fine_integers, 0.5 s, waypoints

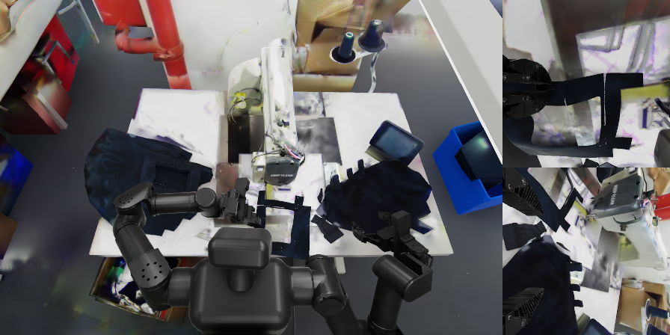R 264 -444 237, 76 30 -58, 37 -93 0, 105. L 299 -45 76, 3 -36 -93, -14 -93 35, 9. Camera -126 -27 1260, 51 0 -86, 0 -100 0
26449,-44417,23653,-25989,-4908,-13432,10520,29870,-4495,7617,27683,-1818,806,886

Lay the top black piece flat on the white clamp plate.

26449,-44417,23653,-25989,-4908,-13432,10520,31850,-2631,4380,28397,-1297,958,0
